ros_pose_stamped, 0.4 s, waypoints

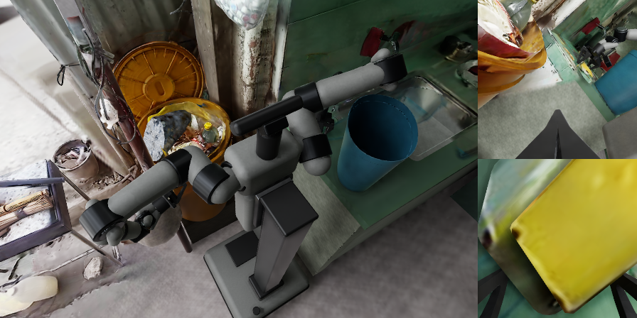R 218 -398 17, -15 15 -98, 71 70 0, 89. L 256 203 21, 29 -96 0, -61 -18 77, 0. Base. Camera -309 272 991, 49 -27 -83, -50 -87 -1
right_pose: {position: {x: 0.2182, y: -0.3981, z: 0.0169}, orientation: {x: -0.384, y: -0.917, z: -0.040, w: 0.097}}
right_gripper: {position: 0.0895}
left_pose: {position: {x: 0.2565, y: 0.2032, z: 0.0210}, orientation: {x: 0.693, y: -0.140, z: 0.335, w: 0.623}}
left_gripper: {position: 0.0000}
base: {forward: 0.0000, left: 0.0000, turn_left: 0.000}

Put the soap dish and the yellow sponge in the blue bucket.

right_pose: {position: {x: 0.2228, y: -0.4000, z: 0.0233}, orientation: {x: -0.383, y: -0.918, z: -0.040, w: 0.099}}
right_gripper: {position: 0.0900}
left_pose: {position: {x: 0.2418, y: 0.1901, z: 0.0102}, orientation: {x: 0.703, y: -0.091, z: 0.325, w: 0.626}}
left_gripper: {position: 0.0506}
